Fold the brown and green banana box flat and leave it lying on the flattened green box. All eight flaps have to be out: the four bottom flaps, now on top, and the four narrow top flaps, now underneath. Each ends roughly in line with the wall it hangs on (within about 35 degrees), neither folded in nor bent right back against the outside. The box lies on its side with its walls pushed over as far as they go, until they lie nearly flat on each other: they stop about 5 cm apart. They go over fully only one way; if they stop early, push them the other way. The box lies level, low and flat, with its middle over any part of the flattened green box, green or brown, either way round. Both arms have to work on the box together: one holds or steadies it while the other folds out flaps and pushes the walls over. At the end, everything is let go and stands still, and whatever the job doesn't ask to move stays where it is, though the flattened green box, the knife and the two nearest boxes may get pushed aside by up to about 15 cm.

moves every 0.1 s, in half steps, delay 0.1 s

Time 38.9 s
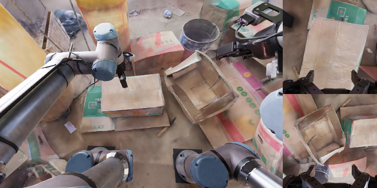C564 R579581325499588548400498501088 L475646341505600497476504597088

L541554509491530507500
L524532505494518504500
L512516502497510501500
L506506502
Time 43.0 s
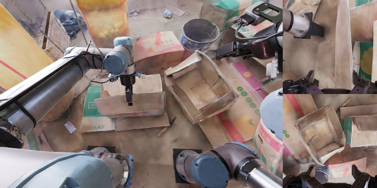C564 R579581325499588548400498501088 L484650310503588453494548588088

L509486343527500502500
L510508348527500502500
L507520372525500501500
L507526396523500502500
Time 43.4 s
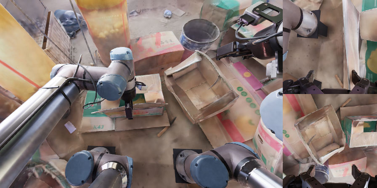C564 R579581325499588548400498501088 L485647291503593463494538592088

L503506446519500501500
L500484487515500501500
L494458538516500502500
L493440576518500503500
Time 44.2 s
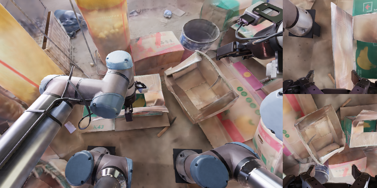C564 R579581325499588548400498501088 L485642295502598481494519598088

L483522705560498505500
L483536705560498505500
L483570688558498505500
L484598669556500504500
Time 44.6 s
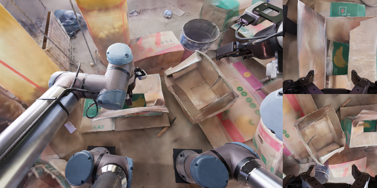C564 R579581325499588548400498501088 L484644320500600505493495600088

L484610639548500503500
L486614617542500503500
L488594583531500503500
L490574560523500502500
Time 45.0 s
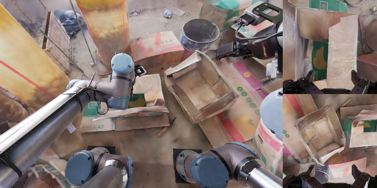C564 R579581325499588548400498501088 L482656339499597526493474596088

L493548536515500501500
L494530521508500501500
L497516509
L497510503
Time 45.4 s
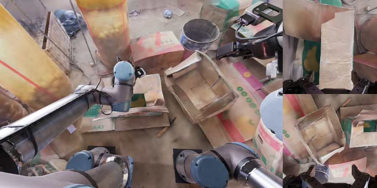C564 R579581325499588548400498501088 L482662344498594533494467594088

L496506500
L496504499
L496502499
hold
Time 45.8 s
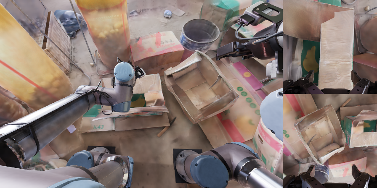C564 R579581325499588548400498501088 L482664345498594534494466594088

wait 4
L501514503
L502526507
L501564513
L504598518
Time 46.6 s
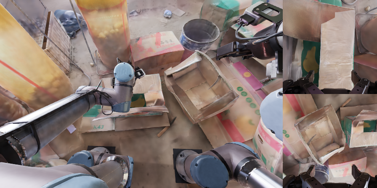C564 R579581325499588548400498501088 L481665345498594534494466594088

L503616520
L502624518
L500604523
L500582530
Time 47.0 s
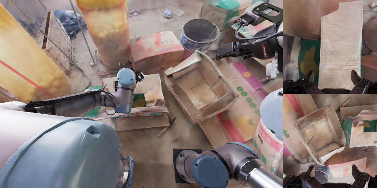C564 R579581325499588548400498501088 L481678347498594534494466594088

L497548542
L497524554
L498484551
L500454540
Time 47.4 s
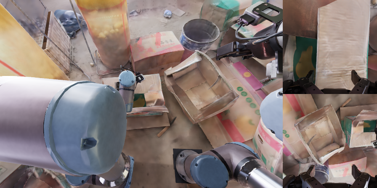C564 R579581325499588548400498501088 L481685351498594534494466594088

L500420534
L501392532
L498372544
L497360559
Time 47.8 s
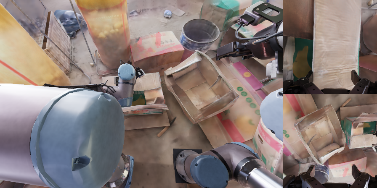C564 R579581325499588548400498501088 L481677356498594533494467594088

L496358580
L494360596
L493380617498500499500
L491398633496500500500
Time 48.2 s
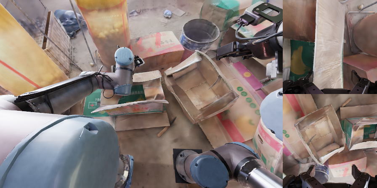C564 R579581325499588548400498501088 L480661365498594533494467594088

L492424631494500500500
L491446627491500501500
L494448590489500500500
L499444555490500498500
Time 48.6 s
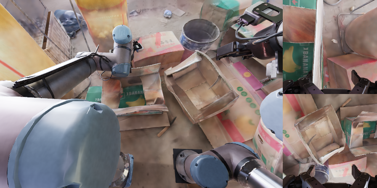C564 R579581325499588548400498501088 L479651380497595531494469595088

L502432507486500497462
L505422470484500496462
L510434422482500491462
L515448386480502486490
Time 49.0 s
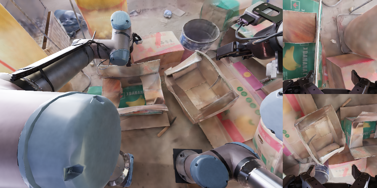C564 R579581325499588548400498501088 L479643383498597525494475597081

L519468351475502480476
L523486323473504475490
L530512328473504471500
L535532338474504467500
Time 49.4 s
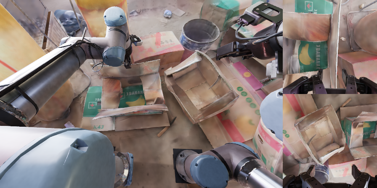C564 R579581325499588548400498501088 L481638366505599516493485599050

L541560368478504462500
L546582393481502459500
L541578425485502465500
L534568449490500471500
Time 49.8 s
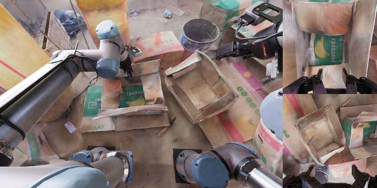C564 R579581325499588548400498501088 L485643350518598506493495600050

L523546468494500481500
L515528482496500488500
L508516490498500493500
L503508497
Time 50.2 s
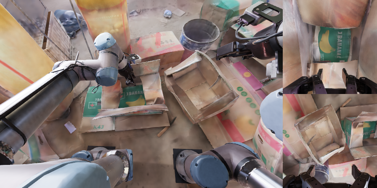C564 R579581325499588548400498501088 L488651344529596503493500600050

L503504499
hold
hold
hold
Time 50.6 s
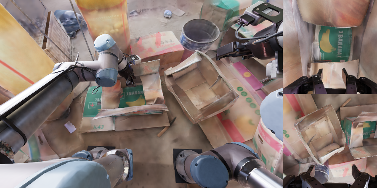C564 R579581325499588548400498501088 L489652344531595502493500600050

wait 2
L498512499499500497500
L496526499496500494500
L489562494491500484500
L486596491486500475500
L486636486484498468500
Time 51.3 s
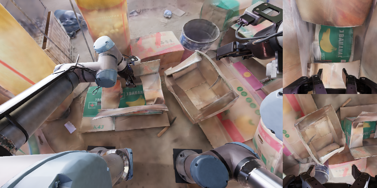C564 R579581325499588548400498501088 L488655344534594501493502600050

L487666484482498463500
L499680487486498469500
L510686491489498477500
L526668495493500485500
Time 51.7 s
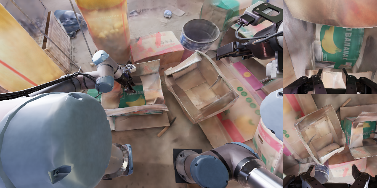C564 R579581325499588548400498501088 L487674342546589494493510599050

L536652496496500492500
L558614498
L577580501
L588546503
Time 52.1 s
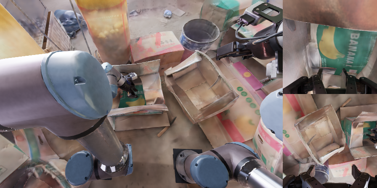C564 R579581325499588548400498501088 L491692342550586493494512599050

L593522503
L573490504
L554466503
L531438503
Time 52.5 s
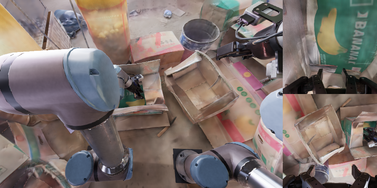C564 R579581325499588548400498501088 L501696342550586492494512599050

L516414504
L514386503
L516366502
L535354502
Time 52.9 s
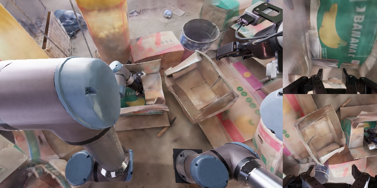C564 R579581325499588548400498501088 L504687343550586492494513599050

L550348504
L573354506503500503500
L591362508504500508500
L609378511509502521500
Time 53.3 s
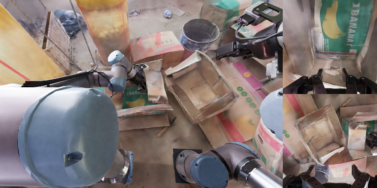C564 R579581325499588548400498501088 L509670343550586493494512599050

L622392511512502530500
L630412512515502535500
L632430513516502538500
L614448510515502533500
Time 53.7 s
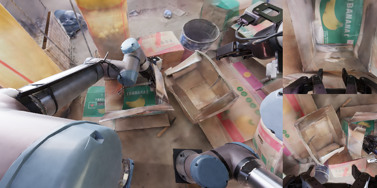C564 R579581325499588548400498501088 L523657345540591496493508599050

L591462508512502530500
L541468505508502524500
L496470500505500521500
L433466496502500522500
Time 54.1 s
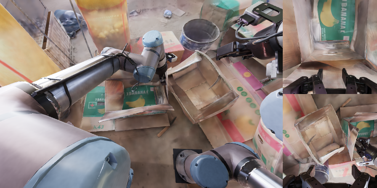C564 R579581325499588548400498501088 L534652346528596500494502600050

L383462493501500526500
L340472489499500536500
L309488486498500546500
L296512486496500556500
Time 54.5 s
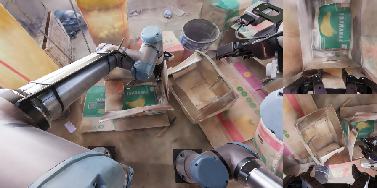C564 R579581325499588548400498501088 L522648345517598501493500600050

L292530485496500563500
L311536485497500561500
L330538488496500556500
L369530490497500544500
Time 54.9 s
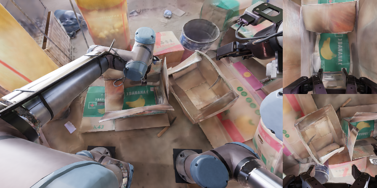C564 R579581325499588548400498501088 L498651344493600499493500600050

L400522493498500533500
L436514495499500521500
L461508496500500513500
L479504499500500506500
